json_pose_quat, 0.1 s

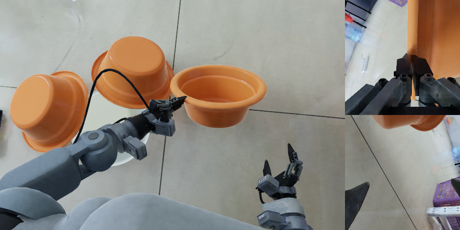R 337 -225 209, 88 24 -42, 48 -31 82, 101. L 393 84 274, 77 -54 -34, -55 -29 -78, 3. Camera 114 31 1196, 23 7 -97, 30 -95 0
{"right": {"position": [0.337, -0.225, 0.209], "rotation": [0.226, 0.643, 0.544, 0.489], "gripper": 0.101}, "left": {"position": [0.393, 0.084, 0.274], "rotation": [0.107, -0.574, 0.585, -0.563], "gripper": 0.003}}

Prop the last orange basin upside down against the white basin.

{"left": {"position": [0.373, 0.091, 0.292], "rotation": [0.054, -0.622, 0.562, -0.543], "gripper": 0.000}}
